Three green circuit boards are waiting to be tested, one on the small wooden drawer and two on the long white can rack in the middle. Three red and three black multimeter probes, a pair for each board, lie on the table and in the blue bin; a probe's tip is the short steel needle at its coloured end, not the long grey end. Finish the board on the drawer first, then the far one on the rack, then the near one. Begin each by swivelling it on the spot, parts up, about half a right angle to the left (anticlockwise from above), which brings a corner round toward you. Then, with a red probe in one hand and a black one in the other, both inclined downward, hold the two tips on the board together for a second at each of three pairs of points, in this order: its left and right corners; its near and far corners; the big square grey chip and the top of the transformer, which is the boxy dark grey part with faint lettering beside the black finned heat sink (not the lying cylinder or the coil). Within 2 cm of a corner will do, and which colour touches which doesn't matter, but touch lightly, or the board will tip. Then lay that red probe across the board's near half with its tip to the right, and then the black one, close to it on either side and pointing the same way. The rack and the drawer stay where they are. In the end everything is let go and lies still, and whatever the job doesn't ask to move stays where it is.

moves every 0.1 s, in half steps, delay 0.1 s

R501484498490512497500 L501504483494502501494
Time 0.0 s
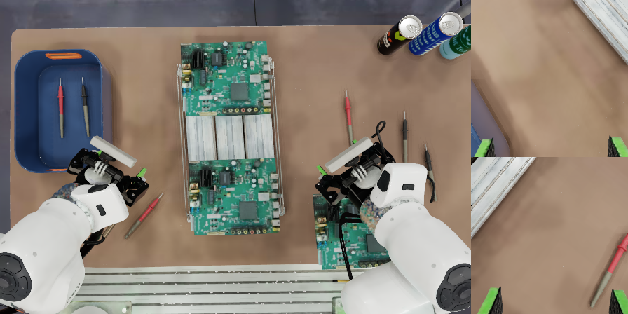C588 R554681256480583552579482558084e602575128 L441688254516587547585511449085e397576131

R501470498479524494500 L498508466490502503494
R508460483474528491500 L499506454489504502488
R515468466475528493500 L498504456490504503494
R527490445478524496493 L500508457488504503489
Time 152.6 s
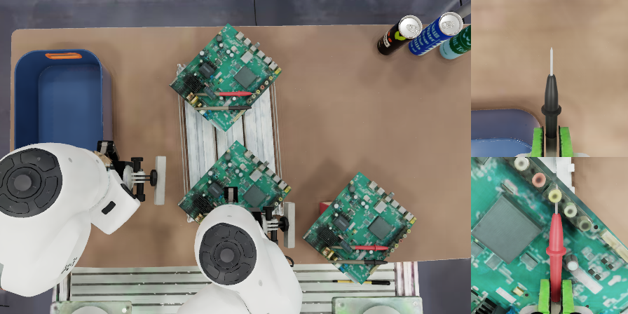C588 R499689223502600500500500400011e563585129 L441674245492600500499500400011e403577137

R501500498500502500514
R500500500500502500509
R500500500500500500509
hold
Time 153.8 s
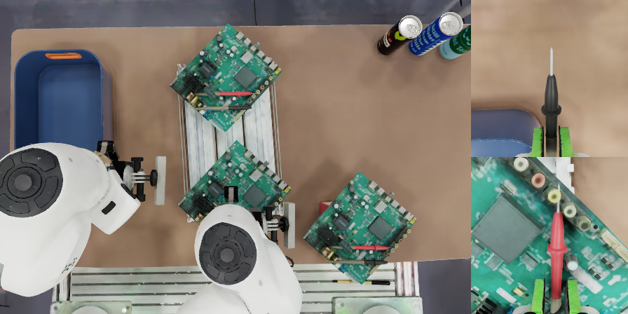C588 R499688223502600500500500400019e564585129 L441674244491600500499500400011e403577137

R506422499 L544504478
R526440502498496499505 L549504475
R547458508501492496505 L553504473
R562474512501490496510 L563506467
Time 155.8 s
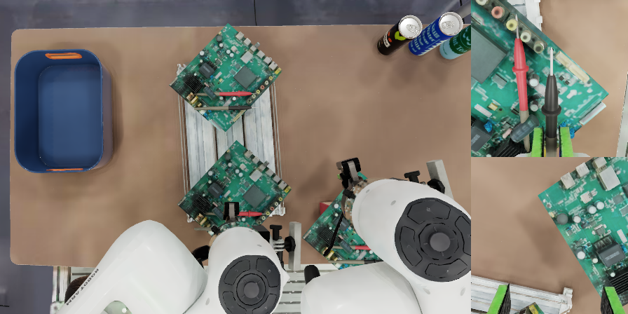C588 R557662236514599504529500404078e575582117 L498681215491600499499499400011e413579145

R524498505 L515512494
R522500504501496498507 L507512498
R522500504501496498507 L500518500
R525498507501498498506 L500524500
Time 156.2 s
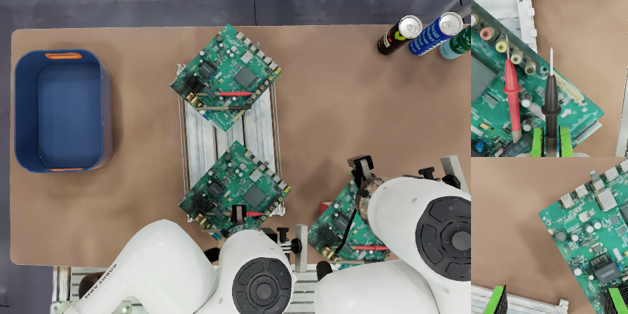C588 R562661237515599505531500405083e575582116 L500684214491600499499499400011e414579147

R519498505 L500520500
R516500505500496497500 L502514501
R516500505 L502514501
R518500503 L501516498
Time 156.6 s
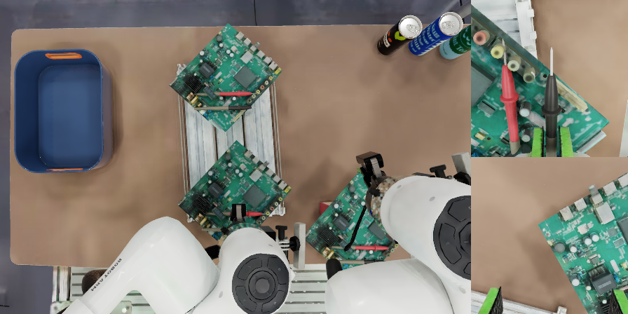C588 R565660238516599506533500406084e575582116 L500687215491600499499499400011e415580148

R518500503 L501516498
R513502502 L501508498
R506502502
hold
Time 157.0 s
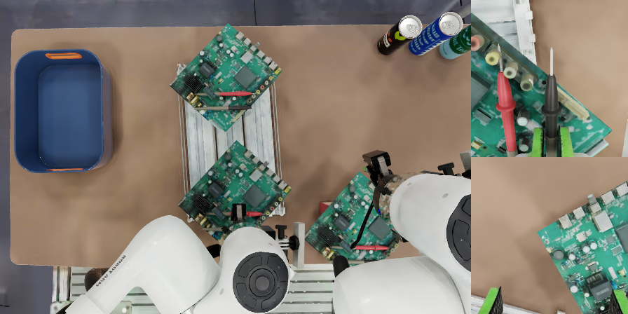C588 R567660238516599506533500406084e575582116 L501689214491600499499499400011e415580149

hold
hold
hold
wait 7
L500500500500500500514
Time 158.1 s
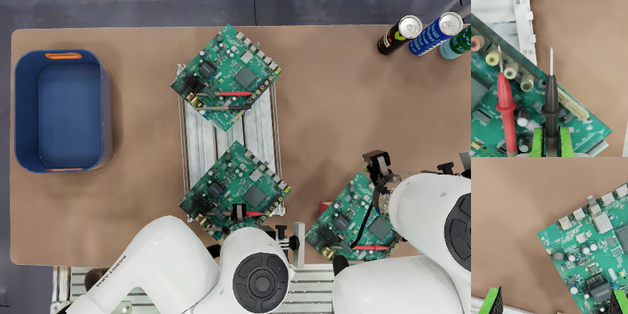C588 R567660238516599506533500406084e575582116 L501689214491600500499500400011e415580149

L500500500500500500508
L500500500500500500508
hold
hold
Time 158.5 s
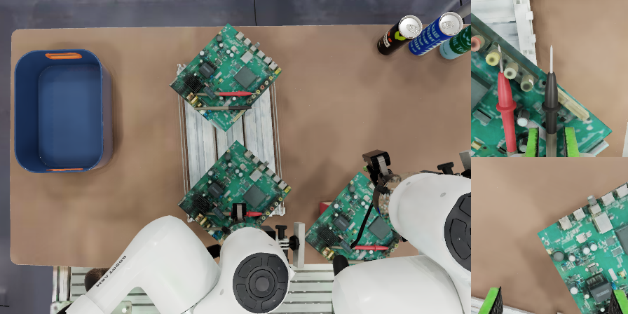C588 R567660238516599506533500406084e575582116 L501689214491600500499500400019e415580148

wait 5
L497460500
L497420500
L482410501500498500508
L470436500498496499508
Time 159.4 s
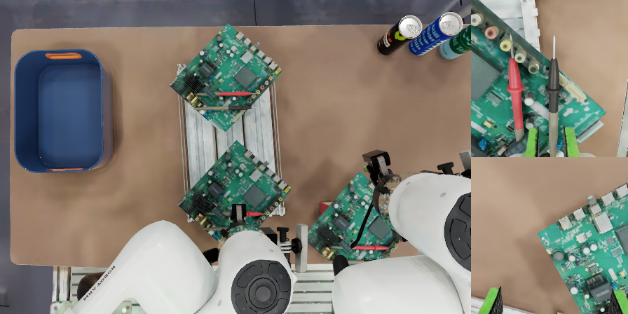C588 R567660238516599506533500406084e575582116 L499676215491600501500501400021e413579144

L455472506496494499517
L448474508497492500511
L445470506500492500521
L446472504500494500512
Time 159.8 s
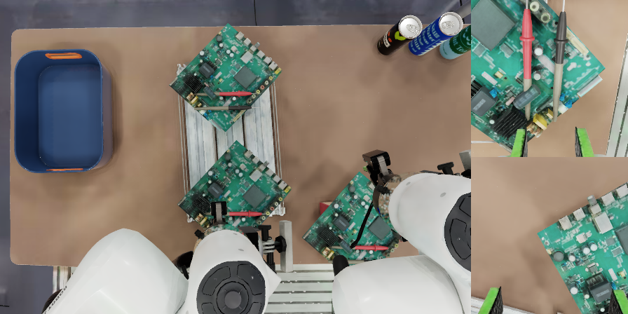C588 R567660238516599506533500406084e575582116 L489670217491600500506500400039e409577137

L445476503498494499523
L445478506498492499515
L451478505498492499523
L458480503498494499517
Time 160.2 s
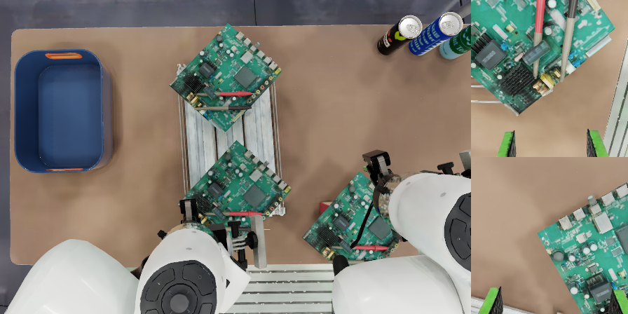C588 R567660238516599506533500406084e575582116 L478665218492600499512500401064e405577130

L468484503498496499509
L482494501
L486496499500500500512
L487494500499498502512
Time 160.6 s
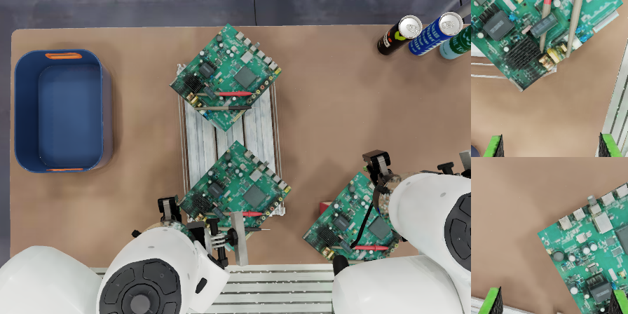C588 R567660238516599506533500406084e575582116 L473663219492600499514500401075e404577127

L483492502500498500510
L483492502
L486494502500498500500
L487494500
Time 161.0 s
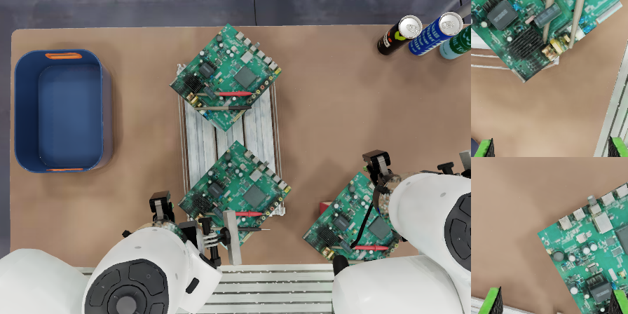C588 R567660238516599506533500406084e575582116 L470661219492600499516501401085e403577125

L487494500
L490494500
L494498501
hold
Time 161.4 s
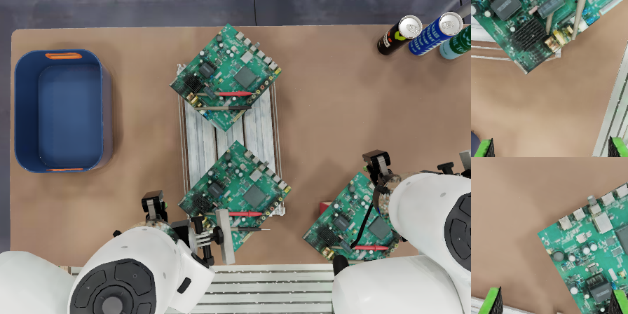C588 R567660238516599506533500406084e575582116 L468660220492600499517501401085e402577124

hold
hold
hold
hold
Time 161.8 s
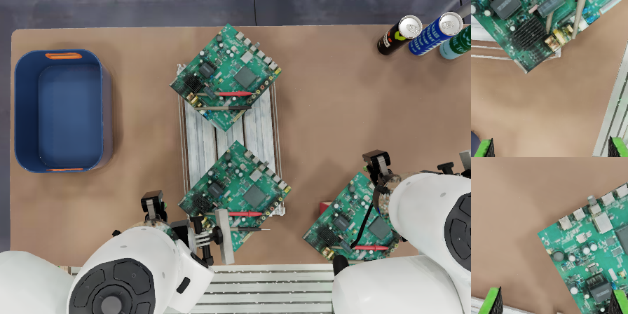C588 R567660238516599506533500406084e575582116 L468660219492600499516500401085e402577124

hold
hold
hold
hold
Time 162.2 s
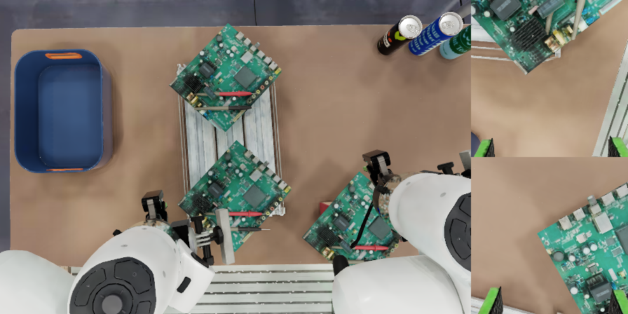C588 R567660238516599506533500406084e575582116 L468660220492600499516500401085e402577125

hold
hold
hold
hold
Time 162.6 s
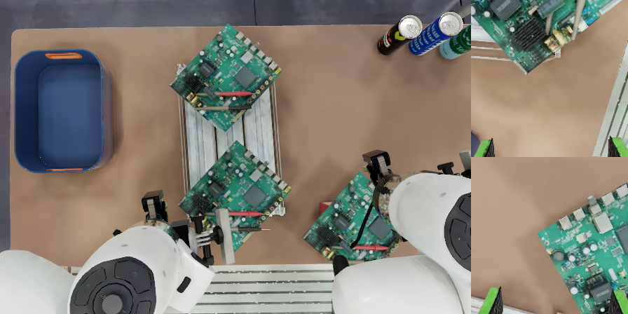C588 R567660238516599506533500406084e575582116 L468660220492600499516500401085e402577125

done
